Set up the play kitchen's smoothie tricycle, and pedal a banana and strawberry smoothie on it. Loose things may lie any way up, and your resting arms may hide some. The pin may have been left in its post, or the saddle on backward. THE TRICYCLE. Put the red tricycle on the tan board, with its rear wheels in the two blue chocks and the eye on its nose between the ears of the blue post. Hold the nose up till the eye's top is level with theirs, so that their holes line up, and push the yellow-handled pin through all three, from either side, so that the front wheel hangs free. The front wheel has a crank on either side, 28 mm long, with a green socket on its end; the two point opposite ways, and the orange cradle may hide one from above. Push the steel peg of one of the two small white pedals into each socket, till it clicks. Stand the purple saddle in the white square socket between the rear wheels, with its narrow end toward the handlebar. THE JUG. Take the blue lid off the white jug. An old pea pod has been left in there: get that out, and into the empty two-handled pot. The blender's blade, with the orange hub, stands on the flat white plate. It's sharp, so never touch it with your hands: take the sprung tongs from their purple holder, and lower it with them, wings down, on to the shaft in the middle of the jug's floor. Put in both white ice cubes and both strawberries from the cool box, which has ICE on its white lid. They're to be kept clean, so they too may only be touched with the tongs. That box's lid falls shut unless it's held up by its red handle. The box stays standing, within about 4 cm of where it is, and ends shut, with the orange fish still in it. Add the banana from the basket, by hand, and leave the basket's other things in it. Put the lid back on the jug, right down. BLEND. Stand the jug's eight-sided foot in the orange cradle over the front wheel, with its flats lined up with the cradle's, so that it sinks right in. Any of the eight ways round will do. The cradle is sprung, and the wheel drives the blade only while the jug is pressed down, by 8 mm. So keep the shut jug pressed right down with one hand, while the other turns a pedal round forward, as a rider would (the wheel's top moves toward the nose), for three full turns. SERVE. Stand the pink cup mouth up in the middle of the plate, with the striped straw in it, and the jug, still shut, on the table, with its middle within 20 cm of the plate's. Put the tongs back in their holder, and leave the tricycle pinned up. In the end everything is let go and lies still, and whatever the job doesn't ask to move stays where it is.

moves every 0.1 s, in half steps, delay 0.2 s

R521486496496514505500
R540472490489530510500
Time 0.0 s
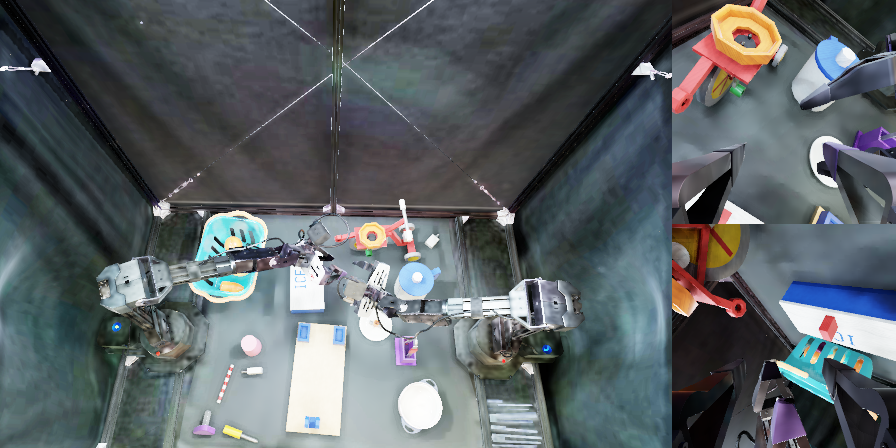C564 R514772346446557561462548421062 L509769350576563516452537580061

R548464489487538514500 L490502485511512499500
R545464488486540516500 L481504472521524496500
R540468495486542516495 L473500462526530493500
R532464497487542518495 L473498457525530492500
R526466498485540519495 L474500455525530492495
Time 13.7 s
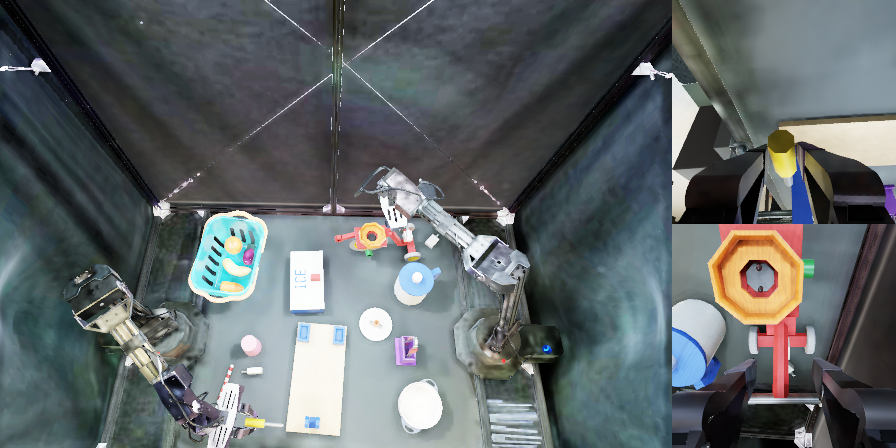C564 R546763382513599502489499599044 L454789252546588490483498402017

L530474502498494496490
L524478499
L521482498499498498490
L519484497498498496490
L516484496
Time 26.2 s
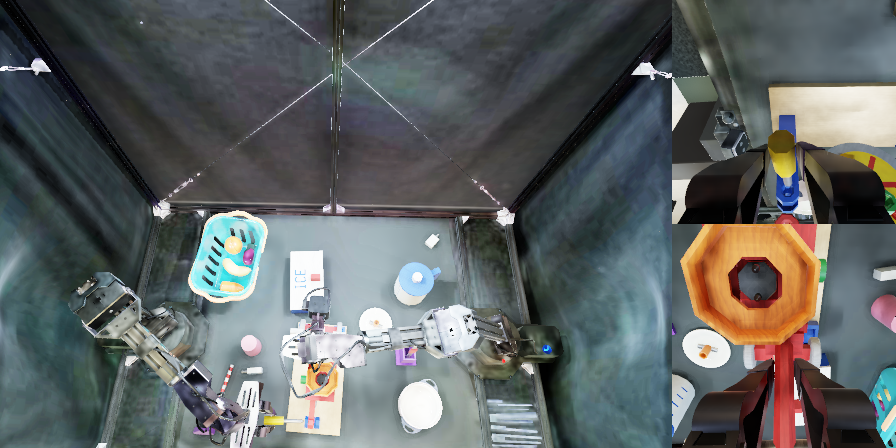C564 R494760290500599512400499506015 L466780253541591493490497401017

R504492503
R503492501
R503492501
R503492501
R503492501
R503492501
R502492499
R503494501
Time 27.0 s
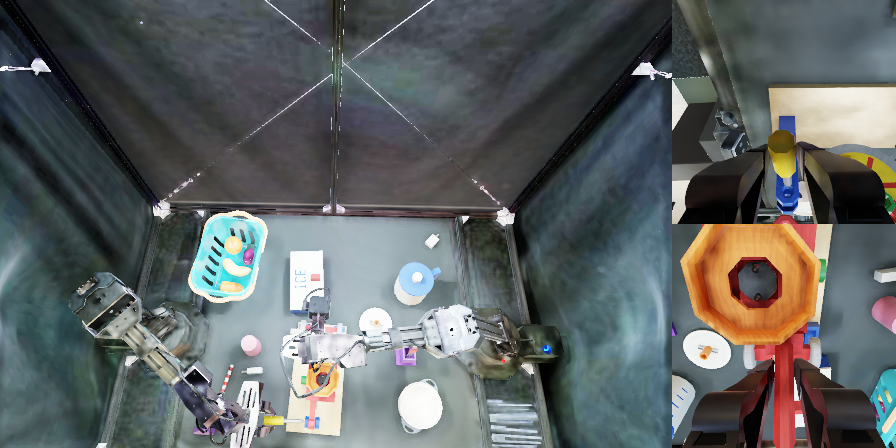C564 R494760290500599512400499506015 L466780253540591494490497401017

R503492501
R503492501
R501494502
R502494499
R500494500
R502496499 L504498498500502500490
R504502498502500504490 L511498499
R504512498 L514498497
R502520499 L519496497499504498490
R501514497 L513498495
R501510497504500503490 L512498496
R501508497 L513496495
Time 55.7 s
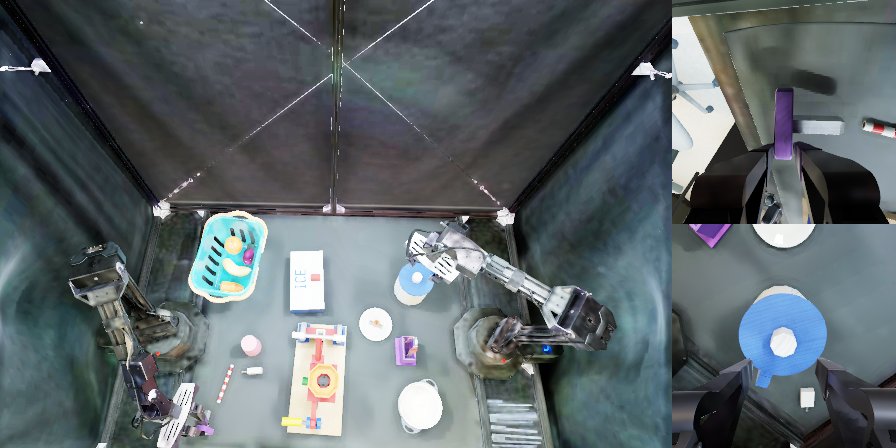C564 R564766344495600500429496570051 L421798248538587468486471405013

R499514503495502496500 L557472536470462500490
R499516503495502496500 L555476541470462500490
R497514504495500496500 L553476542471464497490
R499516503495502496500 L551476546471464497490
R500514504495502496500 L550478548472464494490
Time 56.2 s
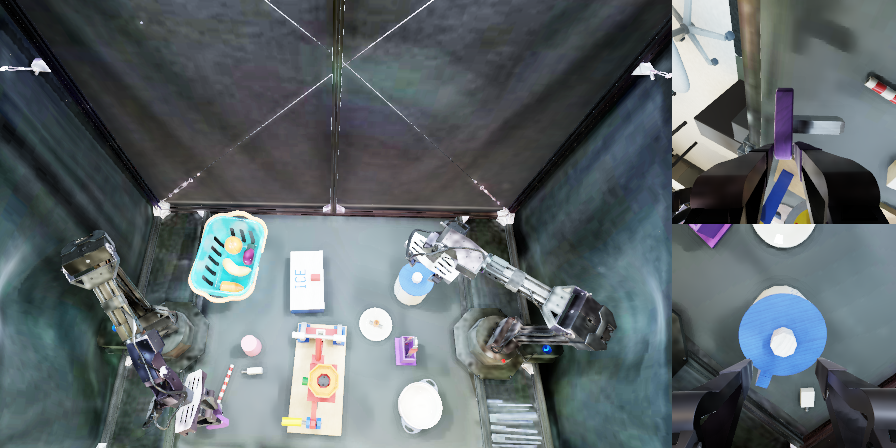C564 R564766344495600500429496570051 L432789254548578461510451413013

R497514504495502496500 L551474550471462492490
R497514504495502496500 L549474551470464491490
R499514503495502496500 L550472553472464490490
R497514504495502496500 L549472556472464490490
R500514504495502496500 L548470558473466487490
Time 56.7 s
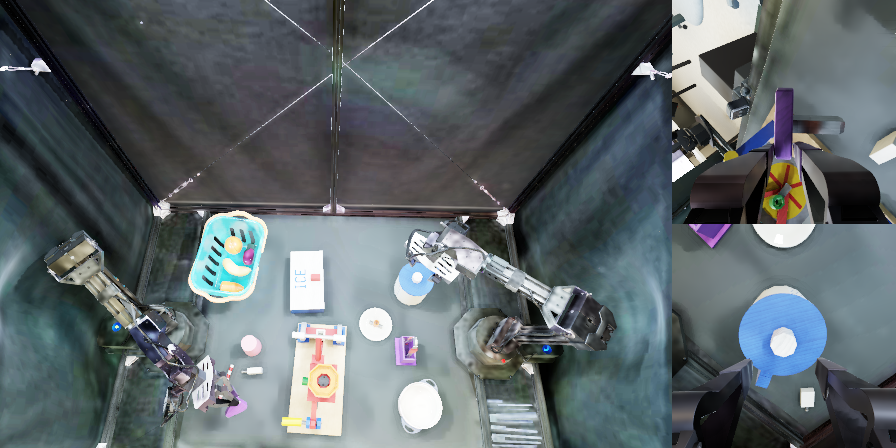C564 R564766344495600500429496570051 L444782264563566460528432432013

R497514504495502496500 L547472559474466484490
R498514505495502496500 L546470562473466483490
R499514503495502496500 L546472562476468481490
R497514504495502496500 L548468565476474481490
R497514504495500496500 L531482542485484488490
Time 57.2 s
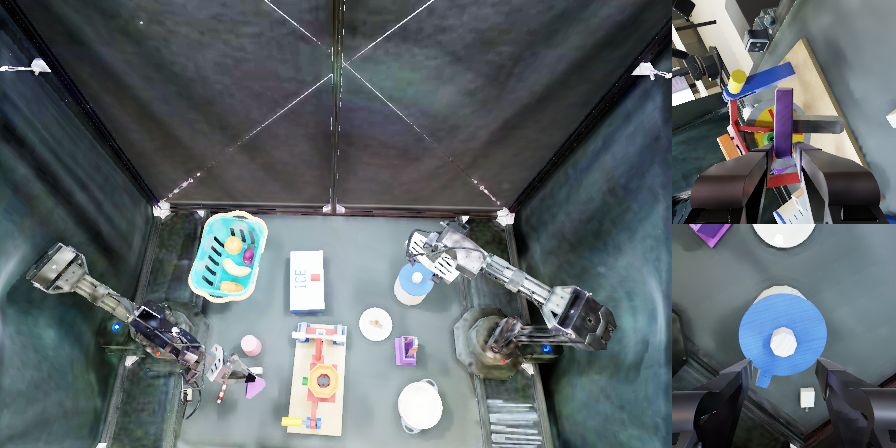C564 R564766344495600500429496570051 L455774276580550466534417456013

R498514505495502496500 L513496520491492496490
R500516504495502496500 L501506502
R497514504495502496500 L500508500
R497514504495502496500 L500510500
R497514504495500496500 L500508500
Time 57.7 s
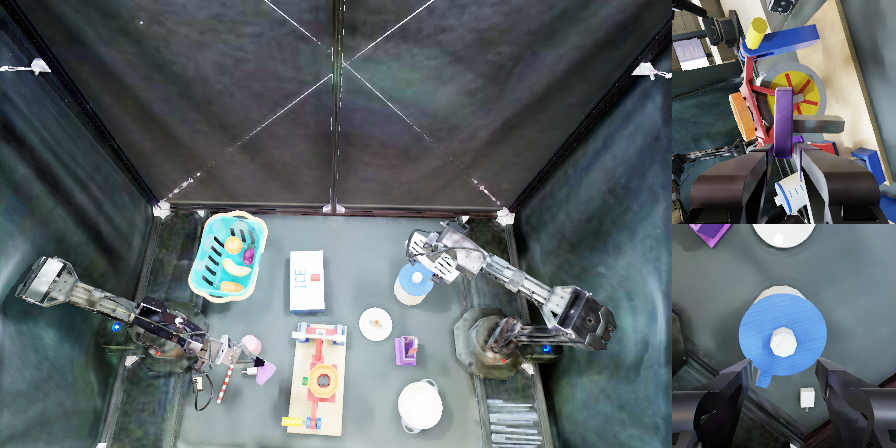C564 R564766344495600500429496570051 L460770283586541470530411466013

R497514504495502496500 L500508500
R498514505495502496500 L500508500
R500514504495502496500 L500510500
R500514504495502496500 L500510500
R497514504495502496500 L500508500
R499514503495502496500 L500508500
R497514504495500496500 L500508500
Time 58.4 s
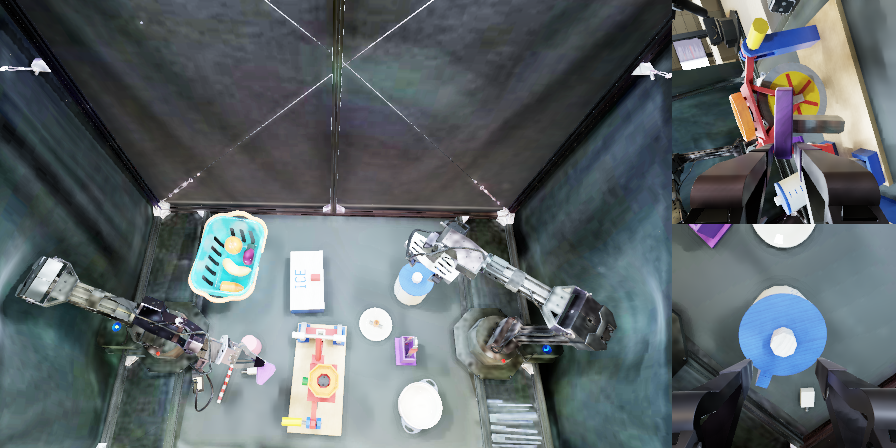C564 R564766344495600500429496570051 L460770283586541470530411467013

R497514504495500496500 L500510500
R500514504495502496500 L500510500
R499516503495502496500 L500510500
R497514504495502496500 L500508500
R497512504495502496500 L523500501487498493490
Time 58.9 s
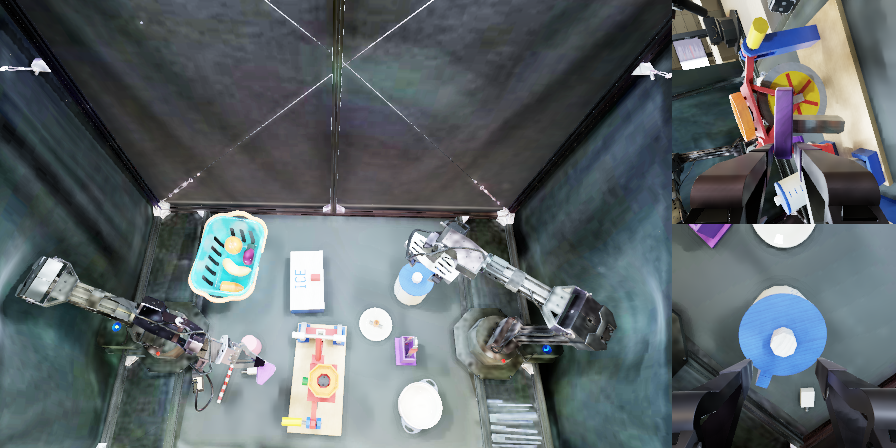C564 R564766344495600500429496570051 L460770283586541470530411467013

R499516503495500496500 L545490504476496483490
R497514504495502496500 L561480527468486478490
R497514504495502496500 L566478545466482477490
R497514504495502496500 L547486539476486483490
R498514505495502496500 L543488548480484483490
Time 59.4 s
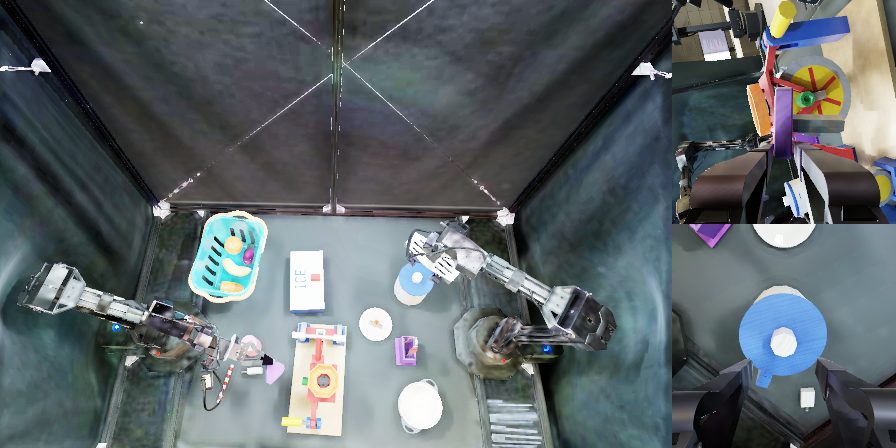C564 R564766344495600500429496570051 L467767284590528468521405478013

R498514505495502496500 L546488553481482481490
R497514504495502496500 L544490558484482481490
R499514503495502496500 L540494565486478482490
R498514505495502496500 L540498572487476480490
R497514504495502496500 L536500574488476481490
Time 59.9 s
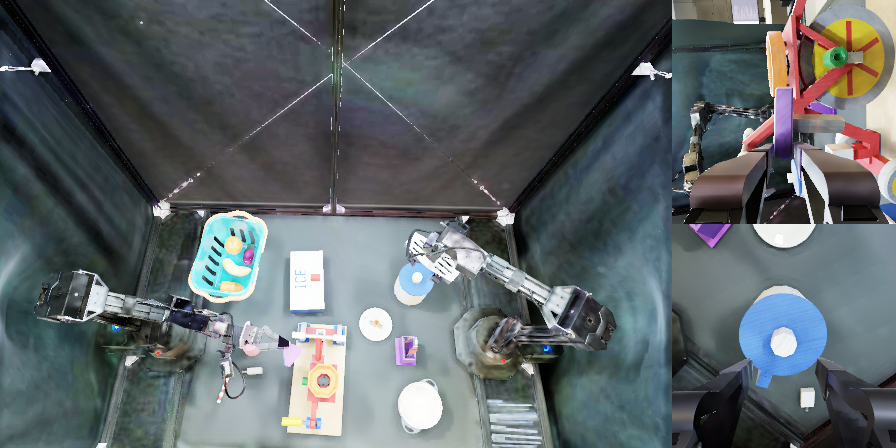C564 R564766344495600500429496570051 L477766295596512476511401492013

R497514504495502496500 L539500567491478482490
R499514503495500496500 L541500553495480487490
R498514505495502496500 L537498541496484488490
R498514505495502496500 L525496527497490490490
R497514504495502496500 L523494515497494495490
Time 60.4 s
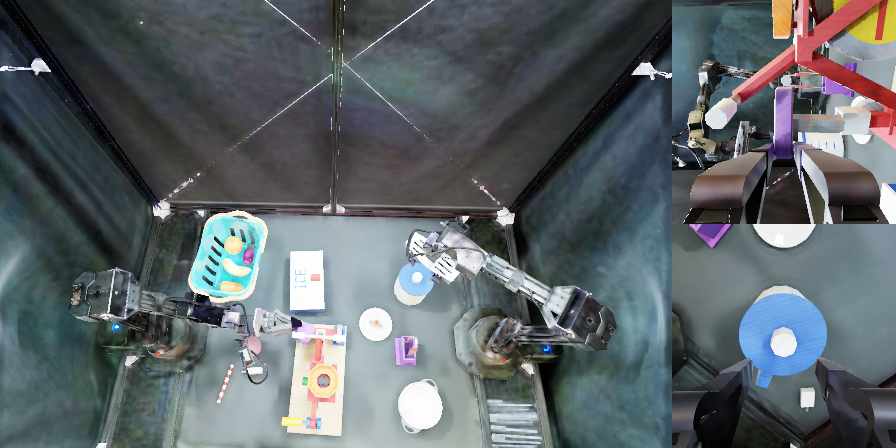C564 R564766344495600500429496570051 L485767307599502490502400499013

R497514504495502496500 L526490507498496496490
R497514504495502496500 L525492501
R498514505495502496500 L522492495
R500516504495502496500 L519494493
R498514505495502496500 L519494493
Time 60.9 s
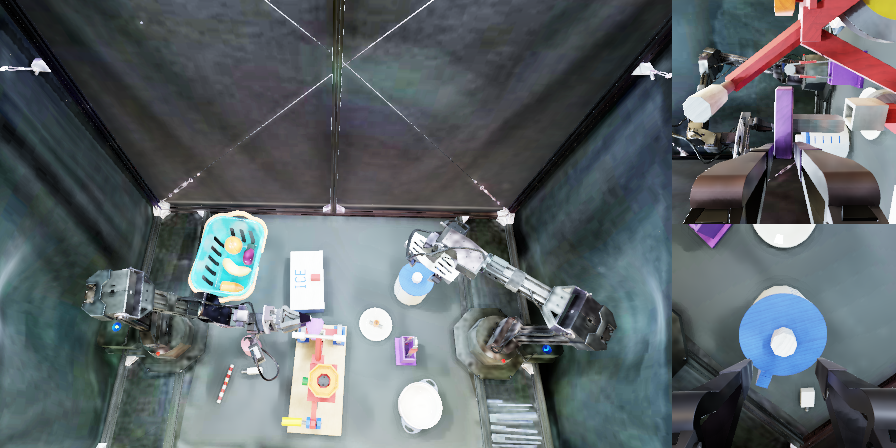C564 R564766344495600500429496570051 L490767310600500494500400500013

R499514503495502496500 L519494493
R497514504495502496500 L515492494
R497514504495500496500 L510494497
R497514504495500496500 L506492495
R500516504495502496500 L504492498
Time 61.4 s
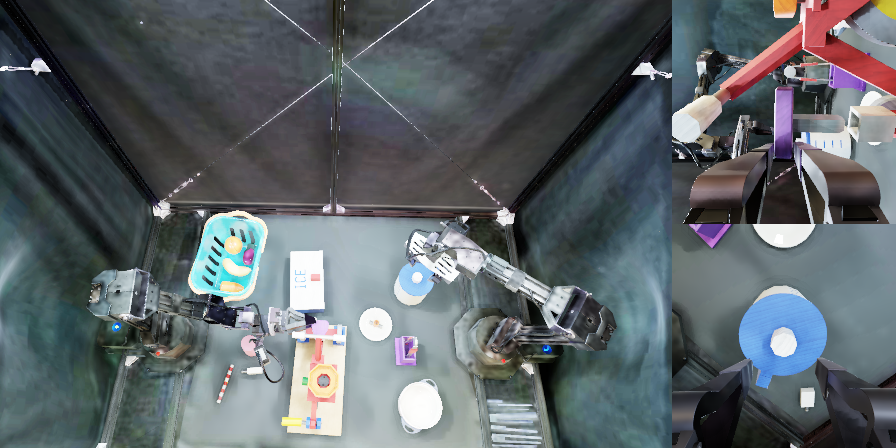C564 R564766344495600500429496570051 L493767309600500494500400500013

R499514503495502496500 L503492496
R500514504495502496500 L502492499
R499516503495502496500 L502492499
R499516503495502496500 L502492499
R498514505495502496500 L503492496
R499514503495500496500 L502492499
R499514503495502496500 L502492499
R497514504495502496500 L502492499
R499514503495502496500 L503492496
R500514504495502496500 L504492498
R498514505495502496500 L502492499
R499514503495502496500 L502492499
R497514504495502496500 L502490499
R499514503495500496500 L500494500499502494490
R498514505495502496500 L496502502501502493490
R499514503495502496500 L495506503500502491490
R497514504495502496500 L495506507501500493490
R497514504495502496500 L492504506
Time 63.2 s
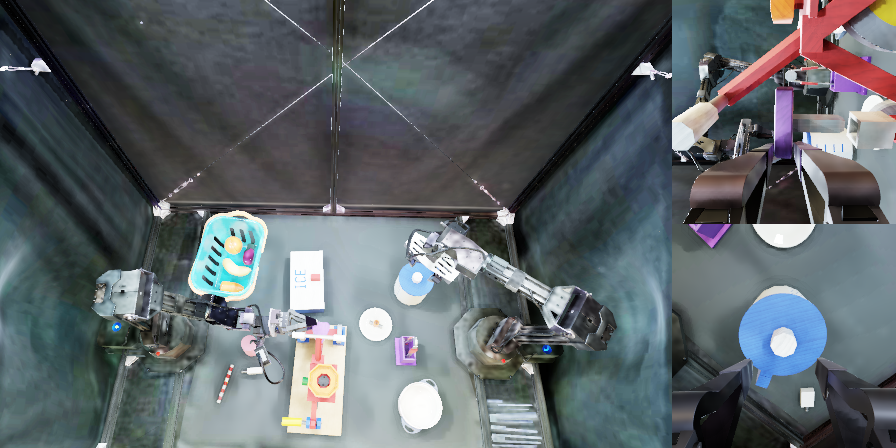C564 R564766344495600500429496570051 L494768308600498492498400499013

R497514504495500496500 L494500505
R498514505495502496500 L494500505
R499514503495502496500 L494502505
R499514503495502496500 L497498506
R497514504495502496500 L495500507
R498514505495502496500 L496500505
R497514504495502496500 L496500505
R497514504495502496500 L495502507
R498514505495502496500 L495500507
R500514504495502496500 L496498505
R498514505495502496500 L496498505
R497514504495502496500 L496500505
R498514505495502496500 L496498505
R497514504495500496500 L495498507
R497514504495502496500 L496498505
R500516504495502496500 L494500505
R499514503495502496500 L495498507
R500514504495502496500 L496500505
R497514504495502496500 L495500507
R499514503495502496500 L494498505
R499514503495500496500 L494500505
R498514505495502496500 L496500505
R497514504495502496500 L496498505
R497514504495502496500 L495506507
R497514504495502496500 L497510506498498501490
R499514503495502496500 L496510509
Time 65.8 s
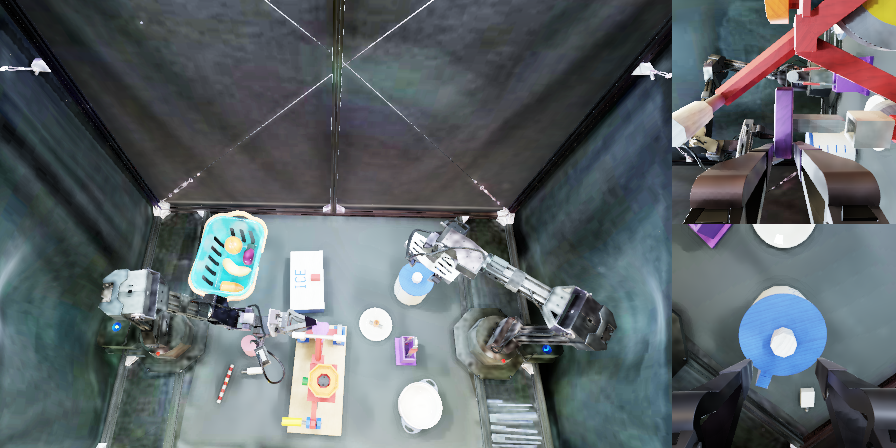C564 R564766344495600500429496570051 L494768308600496491496400499013

R500514504495502496500 L496510509
R498514505495502496500 L496512509496498500490
R497514504495500496500 L495512507
R497514504495500496500 L494510505
R499514503495502496500 L495504503
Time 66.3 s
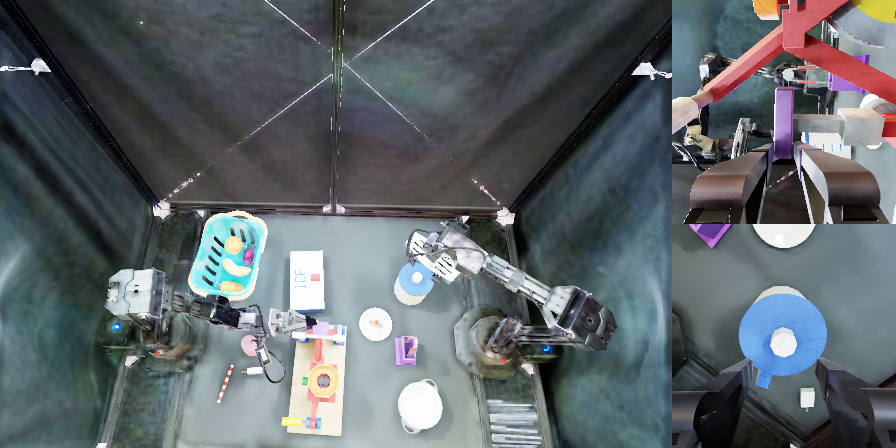C564 R564766344495600500429496570051 L494771309600496492496400499013

R497514504495502496500 L496502502
R500514504495502496500 L494500501
R499516503495500496500 L494502501
R500514504495502496500 L495500503
R497514504495502496500 L495502503
R499514503495502496500 L495500503
R499514503495500496500 L496500500
R497514504495500496500 L496500502
R498514505495502496500 L495500503
R499514503495502496500 L494500501
R498514505495502496500 L496500500
R499514503495502496500 L494500501
R498514505495502496500 L495502503
R499514503495500496500 L496506500
R497514504495500496500 L495512496
R498514505495502496500 L495510496
R498514505495502496500 L495510494
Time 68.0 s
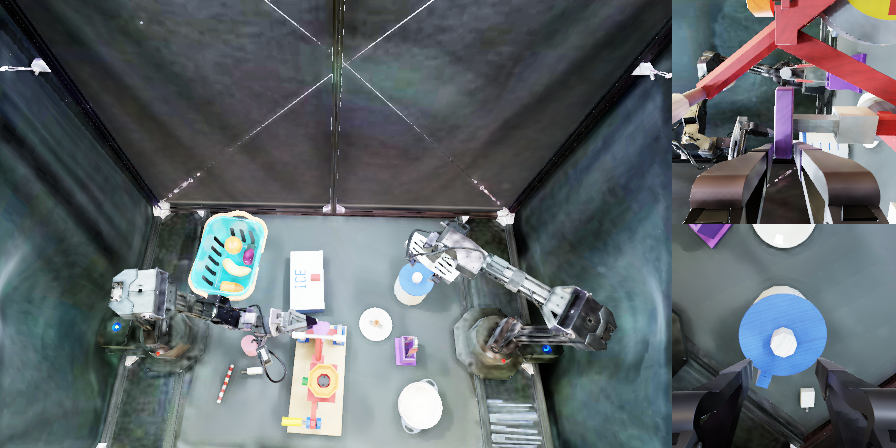C564 R564766344495600500429496570051 L494772309600497493496400500013

R500516504495502496500 L495512494
R497514504495502496500 L495514494500502500490
R497514504495502496500 L495508494
R500516504495502494500 L495504494
R498514505495502496500 L493500495499502498514
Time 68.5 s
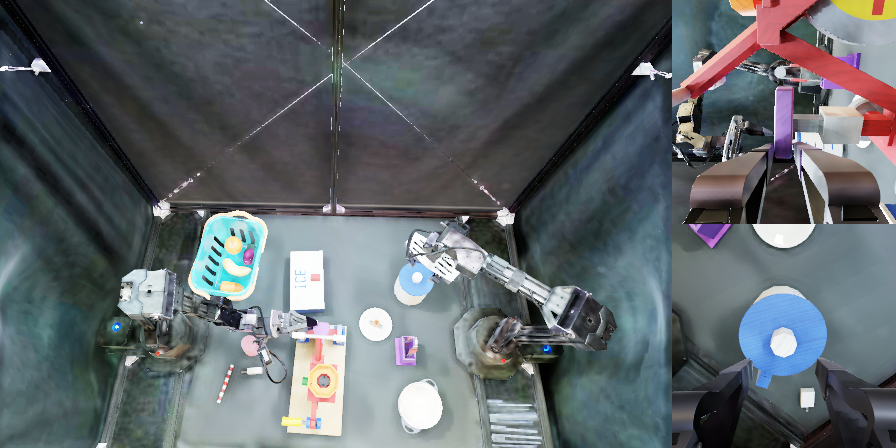C564 R564766344495600500429496570051 L494775309600497493497400500013

R497514504495502496500 L493500495500502500513
R497512504 L493500495500502500511
R497514504495502496500 L495500498
R497514504495502496500 L495500498
R498514505495502496500 L495500498
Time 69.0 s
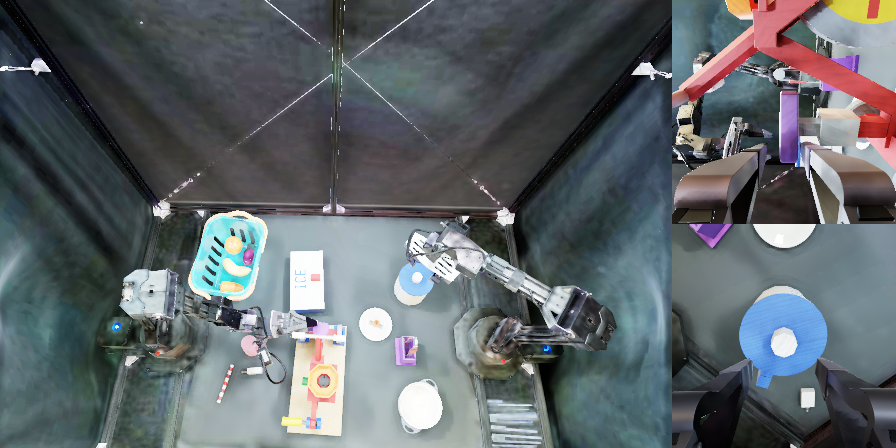C564 R564767344495600500429496570051 L494775308600497492497400500025

R498514505495502496500 L495500498
R497514504495500496500 L495500498
R497514504 L495500498
R497514504495502496500 L495498498
R498514505495502496500 L494500501
R498514505495502496500 L495500498
R498514505495502496500 L495498498
R497514504495502496500 L495500498
R497514504495502496500 L495500498
R498512505 L495500498
R498514505495502496500 L495500498
R498514505495502496500 L495500498
R497514504 L495498498
R498514505495502496500 L495500498
R497514504495500496500 L465500498
R497514504495502496500 L436498497500502500500
R497514504495502496500 L431496497
R498514505495502496500 L450490474514504506500
R498514505495502496500 L467490445527508513500
R498514505495502496500 L475494425532512519500
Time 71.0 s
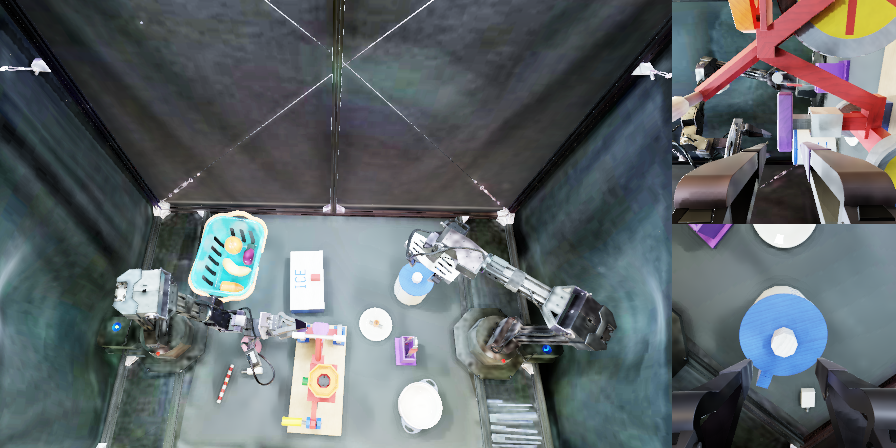C564 R564767344495600500429496570051 L486776307600498491498400498025

R498514505495502496500 L476504420530514523500
R497514504 L477514433527512526500
R498514505495502496500 L478518440525512530500
R497514504495500496500 L480520448523510531505
R498514505495502496500 L483518450521512532505
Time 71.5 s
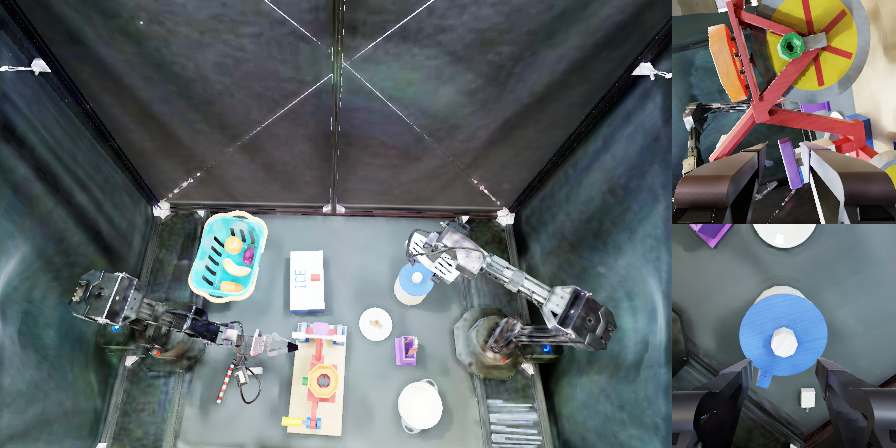C564 R564767344495600500429496570051 L481776293597517484512405473025

R497514504495502496500 L482520453518512534500
R497514504495502496500 L482522457513512534500
R497514504 L482524457509514536500
R497514504 L483522459508514537500
R498514505495502496500 L489510465502512530500
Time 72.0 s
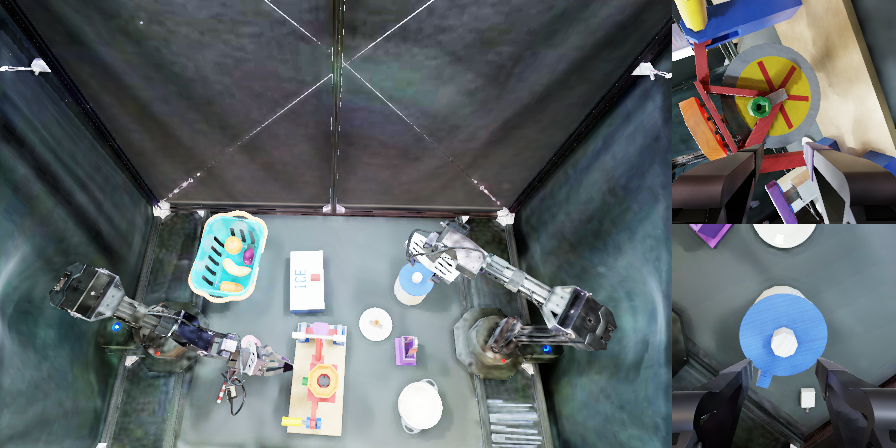C564 R564767344495600500429496570051 L476783283587545480532417455029

R498510505 L491500466496510527500
R499504503 L494494471494508523500
L496492475496506522500
L491500491507508526500
R496502502 L483510507520516526500
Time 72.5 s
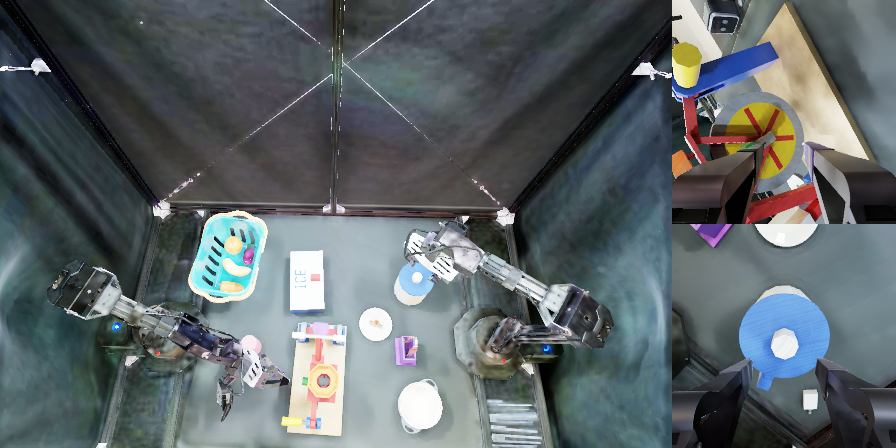C564 R564768344497600498429499570051 L472786275572563472545426449029

L481514515525522527500
L479516516521522527500
L480516513517520529500
L479514511516520530500
L480514508514522531505
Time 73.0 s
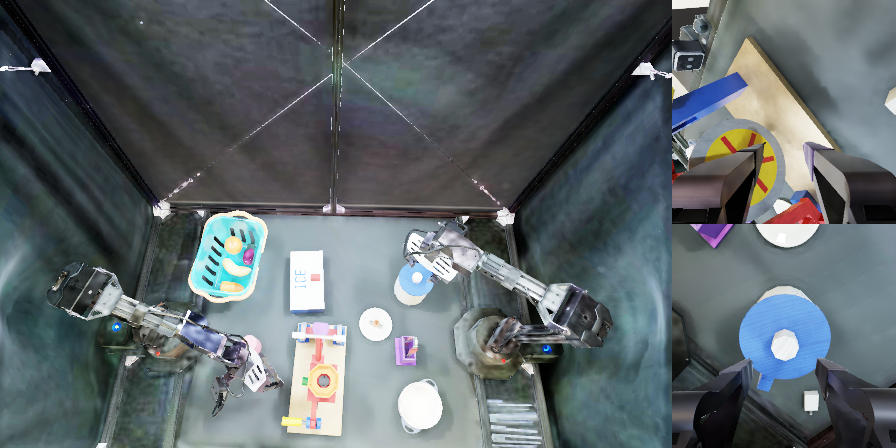C564 R564768344497600498429500570051 L466789276552581473550445433029

L480512508514522531505
L480512508512522532500
L481508507512524532500
L483508507510524533500
L485506506509524531500
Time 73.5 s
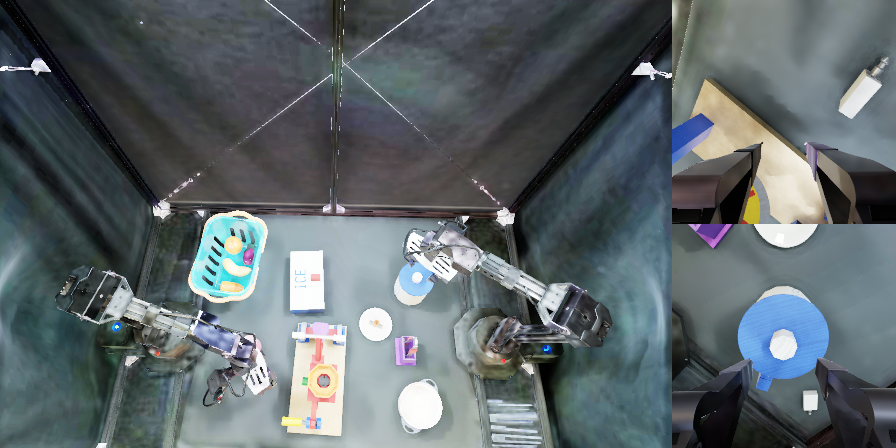C564 R564768344497600498429499571051 L460793277526593476547466419034

L483506507508524532500
L485506506508524532500
L488504506509524534500
L489502506506524533500
L491502505504524534500
